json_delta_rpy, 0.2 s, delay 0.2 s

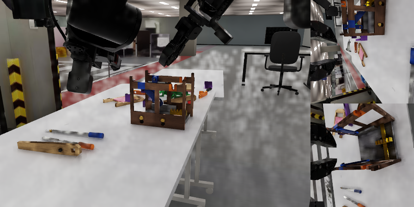R 389 -16 223, 59 -6 -81, 18 98 6, 25. L 533 136 224, 21 -88 -43, 98 18 11, 37. Camera 174 842 318, 27 -92 -27, -96 -28 0

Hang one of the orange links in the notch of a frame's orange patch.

{"right": {"position": {"x": -4.2, "y": -21.6, "z": -1.2}, "rotation": {"roll": 2.1, "pitch": 1.9, "yaw": -4.4}, "grip": 0.31}, "left": {"grip": 0.39}}
